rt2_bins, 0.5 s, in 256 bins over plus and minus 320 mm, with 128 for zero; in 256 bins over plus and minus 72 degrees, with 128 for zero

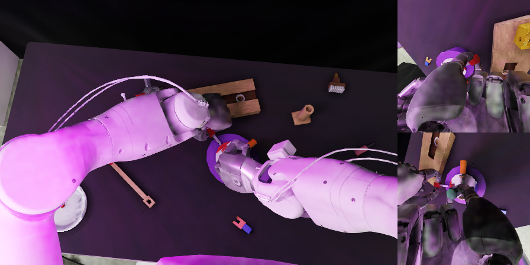R 409 -23 123, 64 1 -77, 2 -100 0, 24, tips -46 -79 198, -43 -112 198, -24 -78 97, -4 -79 90, 16 -86 80. L 474 45 70, -9 14 -99, 71 -69 -16, 13, tips -40 89 191, -41 111 192, -24 82 99, -5 83 92, 16 87 82. Camera 238 50 953, 26 3 -97, 11 -99 0

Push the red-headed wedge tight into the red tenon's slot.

0 128 128 128 128 128 128 255 128 128 128 128 128 128 128 128 128 128 128 128 128 128 128 126 126 128 128 128 128 255 128 128 128 128 128 128 128 128 128 128 128 128 128 128 128
